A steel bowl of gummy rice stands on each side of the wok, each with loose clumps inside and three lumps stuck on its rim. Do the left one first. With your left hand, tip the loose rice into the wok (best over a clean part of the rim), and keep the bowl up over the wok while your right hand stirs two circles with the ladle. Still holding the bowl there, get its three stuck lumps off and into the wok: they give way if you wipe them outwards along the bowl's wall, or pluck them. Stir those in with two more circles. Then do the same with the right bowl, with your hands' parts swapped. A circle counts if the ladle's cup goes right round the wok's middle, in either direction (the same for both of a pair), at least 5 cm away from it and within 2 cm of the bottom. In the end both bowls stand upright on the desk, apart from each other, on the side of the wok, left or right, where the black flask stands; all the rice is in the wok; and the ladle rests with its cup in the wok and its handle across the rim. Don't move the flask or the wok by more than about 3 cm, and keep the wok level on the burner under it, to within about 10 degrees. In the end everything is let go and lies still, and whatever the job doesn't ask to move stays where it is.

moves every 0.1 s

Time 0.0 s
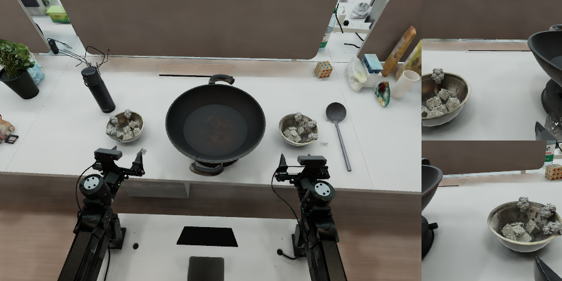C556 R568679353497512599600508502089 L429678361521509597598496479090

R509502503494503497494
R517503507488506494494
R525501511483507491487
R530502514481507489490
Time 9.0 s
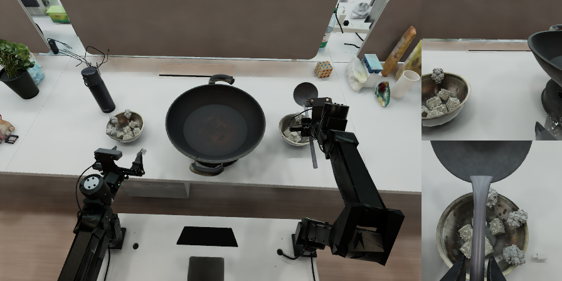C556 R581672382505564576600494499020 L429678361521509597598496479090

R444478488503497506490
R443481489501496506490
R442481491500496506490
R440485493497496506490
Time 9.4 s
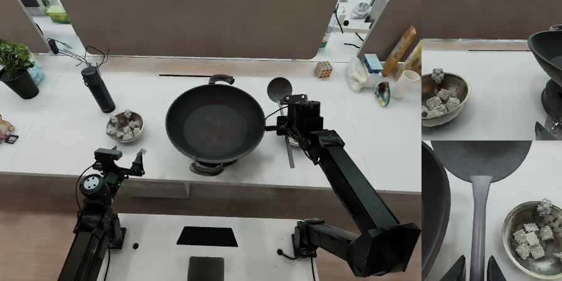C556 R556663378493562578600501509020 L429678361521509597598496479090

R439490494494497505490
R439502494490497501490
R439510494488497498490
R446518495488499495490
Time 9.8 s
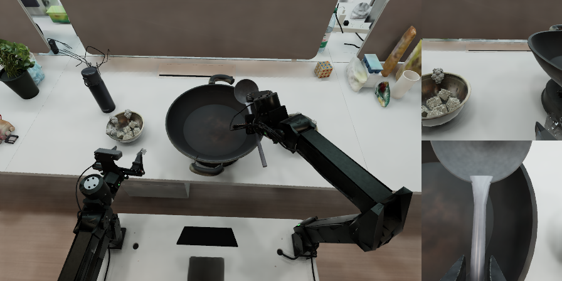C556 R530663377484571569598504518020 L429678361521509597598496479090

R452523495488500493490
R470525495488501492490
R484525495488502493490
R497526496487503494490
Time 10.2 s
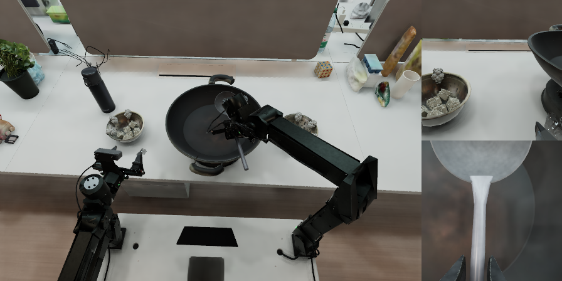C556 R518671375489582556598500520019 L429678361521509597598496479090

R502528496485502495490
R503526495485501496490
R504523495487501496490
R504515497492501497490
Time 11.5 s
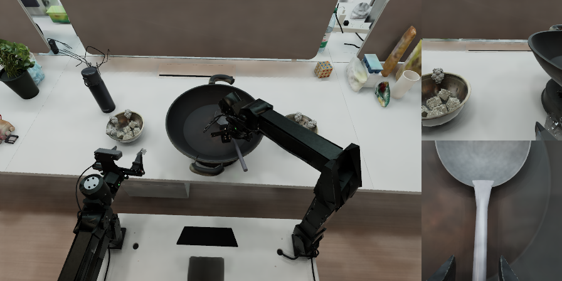C556 R517679374491590542598501519035 L429678361521509597598496479090

R504506498498501498500
R504505498498501497500
R504505498498501497500
R504505498498501498500
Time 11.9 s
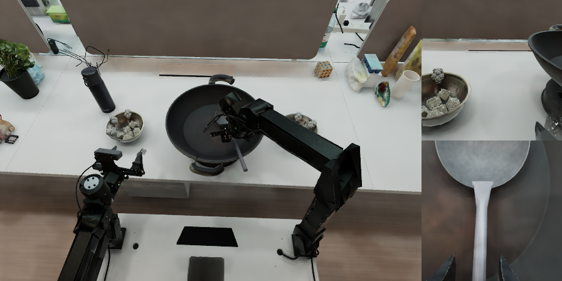C556 R517679374491590542598501519035 L429678361521509597598496479090

R504507498498501497500
R504507498498501497500
R504506497498501497500
R504506497498501497500
R504507498498501497500
R504507498498501497500
R504506498499501497500
R504506498499501498500
R505493493498501497500 L498501502495498494495
R506478487498501497500 L497501503489496487495
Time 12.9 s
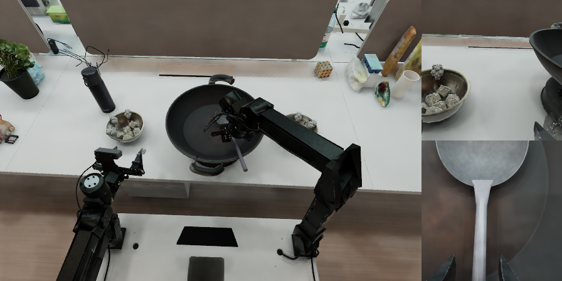C556 R518678374491591541598501519035 L429678361521511597598494480088

R508469476506501496500 L494500506483492477487
R511468467514500494500 L493500508478489471490
R513477458526500495506 L491502512474483464482
R515485456535501498506 L490503514471478460486
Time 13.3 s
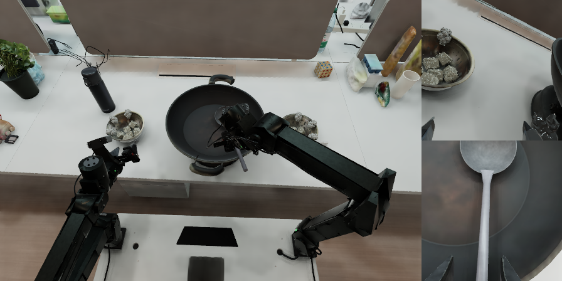C556 R519664358491578562597493522039 L426679365514537592588453505067

R512487462535502505500 L489505516471472460479
R510485470532503511500 L490505517472469461485
R508489480523504512500 L488506517473464463484
R507492486516504510500 L488506517475461464490
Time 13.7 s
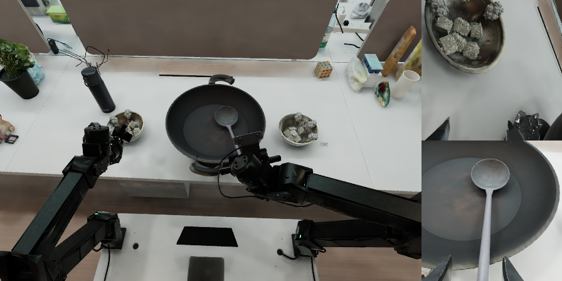C556 R522659345483548586598498521041 L423680372504566575546432557043

R504497495509503505500 L487507517477456468495
R503501500504503500500 L488506517478454471500
R502504502501502498500 L487506515481453476500
R503505501500502497500 L489506513483455480500
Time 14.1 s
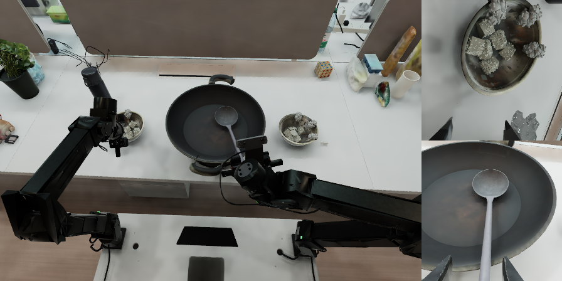C556 R522658344482543588598501520041 L420682380493585553483447583041

R502504501500502497500 L489518513489468488500
R502505501500502497500 L490530514494480494500
R503504501501502498500 L491530512497491498500
R503504501 L494525512499496500500
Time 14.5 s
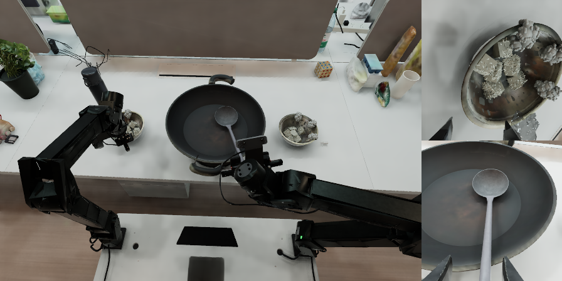C556 R522658344482543588598501520041 L418692386489590543460456580041

R503504501501502497500 L496512506
R502504501500502497500 L498504502
R503504501500502497500
R503504501500502497500 L499500498
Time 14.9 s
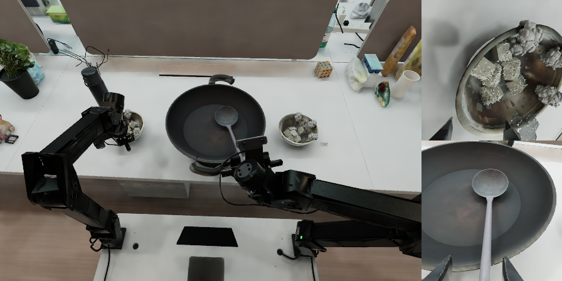C556 R522658344482543588598501519041 L417694387488589543459456580041

R503504501500501497500 L499500498
R502504501 L499500498
R502504501 L498500498
R502504501 L498500498
R502504501 L499500498
R502505501 L499501498
R502505501 L499500498
R501505501 L499500498
R501505500 L499501498
R501512503505501498500 L504508498500497500500
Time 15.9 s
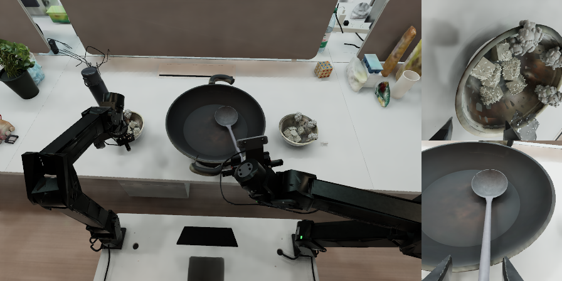C556 R523659344482542589598501519041 L418694388488589543459456580041

R501520505509501499500 L510515499500494500500
R500522507512502499500 L511519500499493501500
R500519508513502500500 L508519502500493501500
R500517507510502500500 L501519504500495501500
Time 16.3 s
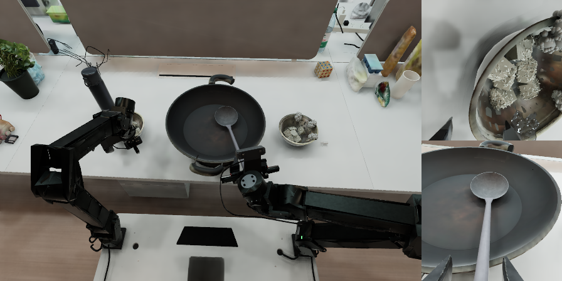C556 R522666346482532593598499520041 L422700388486589542454456577041

R501516506508502500500 L497518506
R501517504505502499500 L496516507
R502518502502502498500 L495515507
R503512501501502498460 L497509503500500501460
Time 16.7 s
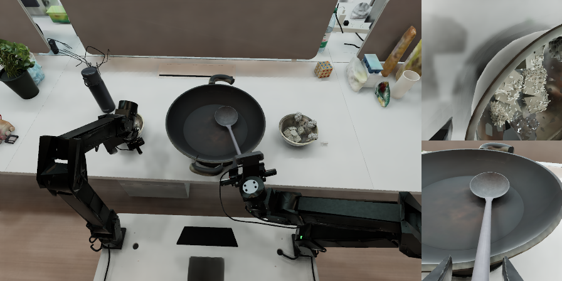C556 R522672347481525595598499519033 L421707391485589542452456576033

R503507501500502498460 L498504500500500501460
R503504501500502498474 L499501498499500501474
R503505501500501498485 L499501498499500501494
R503505501500501498485 L499501497
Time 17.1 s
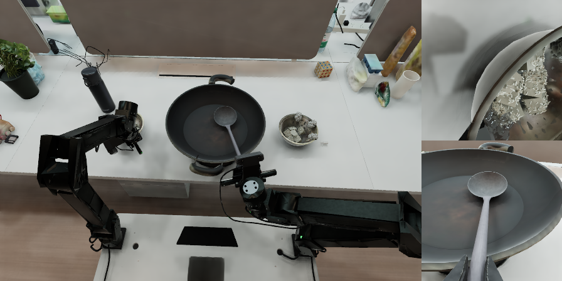C556 R522672347481525595598499519016 L421707392485589543452455575004

R502505500500501498485 L499501497
R502505500 L498501497
R503502501500502498490 L498493497
R503498501500502498490 L499486497
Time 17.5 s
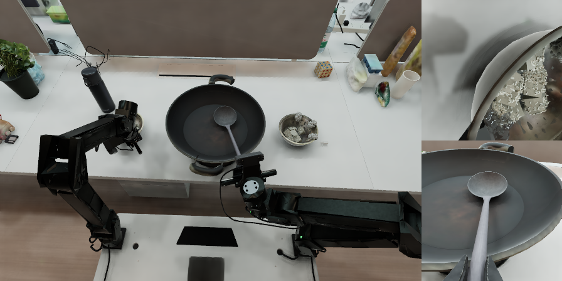C556 R522672347481525595598499520016 L421707391485590542452457576004

R503496500500502497490 L499479497
R502494500 L498474499
R502496501 L498476500
R503498502 L499479499
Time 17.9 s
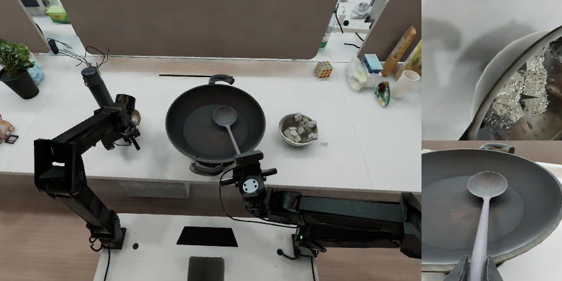C556 R522671347481526595598498520016 L421700391485590541452457576003

R503499502 L499487499
R503499502 L498492499
R503499501 L498495500
R503499501 L498495500
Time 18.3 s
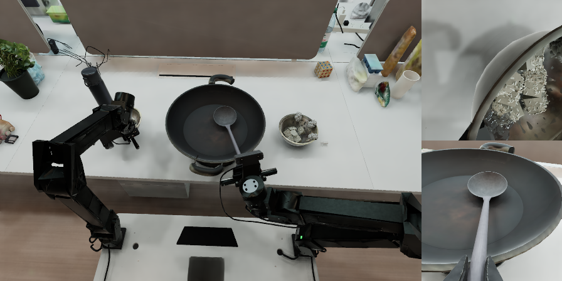C556 R522671347481526595598497520016 L421698391485590541452457577003

R503499502 L498495501
R503499502 L498495501
R503499502 L498495501
R503499502 L498495501
R503499502 L498495501
R503499501 L499495500
R502498501 L499497500
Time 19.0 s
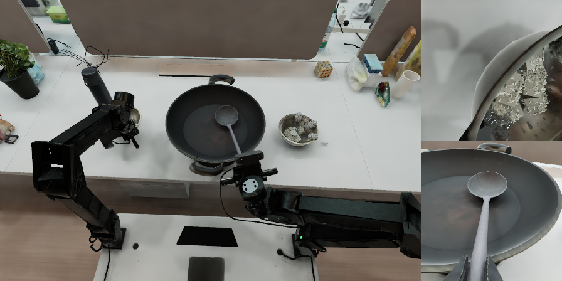C556 R523671347483526595598497519016 L421697391485590541452457576003

L498499500
L498499500
hold
hold
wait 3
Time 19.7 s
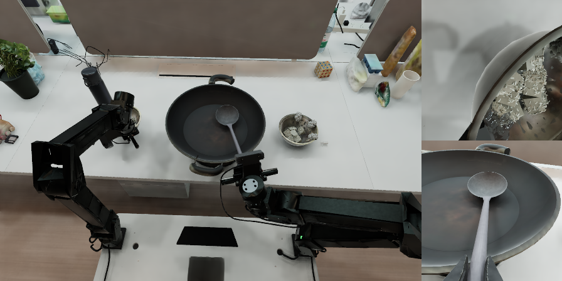C556 R523671347483525595598497518016 L421697391484590541452456576003

hold
hold
hold
R500489500499499500490 L505492504502505502497
R502477500 L510483509505510503497
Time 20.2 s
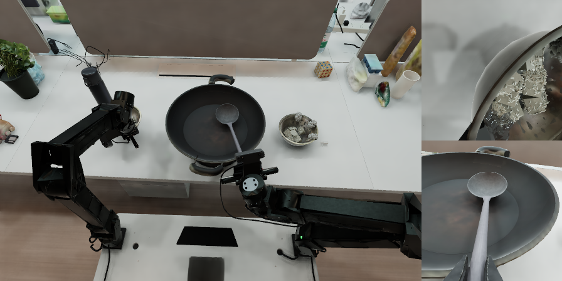C556 R523667348483525595598497518016 L421695391484589543455455577003

R509472500495495498490 L518471515508518506497
R517476501491492495490 L523464519511523508497
R521481500488488493490 L530457521513529511497
R522485499487486492490 L534453521513531513497
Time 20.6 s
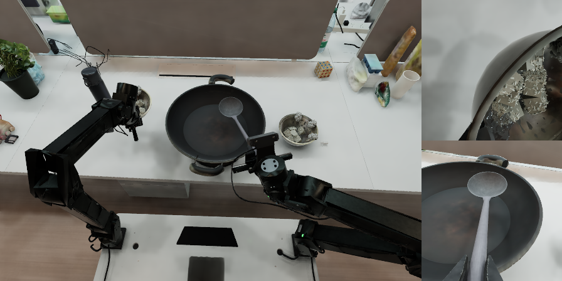C556 R530654349476534591597499526016 L430682397491581558486441580004

R520488498486485492490 L538451519513533516497
R518489497487485493490 L540453517513535518497
R516490497488486494490 L542457514513535521497
R514489496488486495490 L544459512513536522497
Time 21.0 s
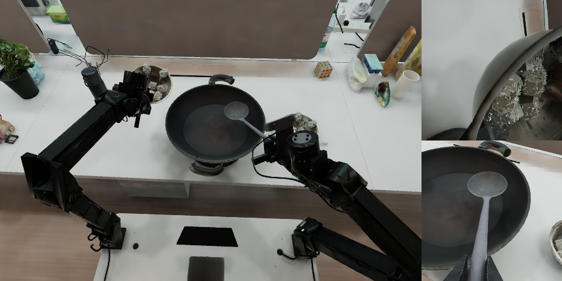C556 R540647350468548582593498537016 L445665402503570571534432565004

R513488496489486495490 L547465511511536524497
R512488496489485496490 L548472510510535525497
R512488495488485496490 L550484508508535526497
R512486495488484497490 L549491507507534527497
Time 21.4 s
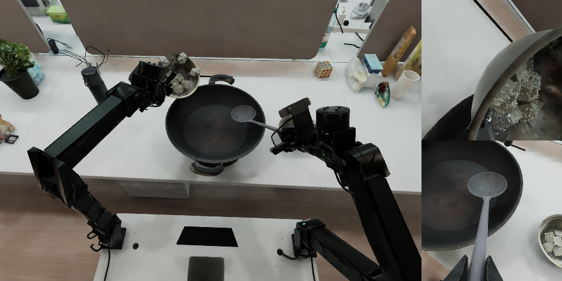C556 R547641351464559573589498546016 L460656405514564575572441537004

R510489494490485498490 L545497505506531525497
R505492493491486499490 L542502503505528524497
R498496491494489501490 L527499501512518521497
R493499492497493503490 L514495498519510517497
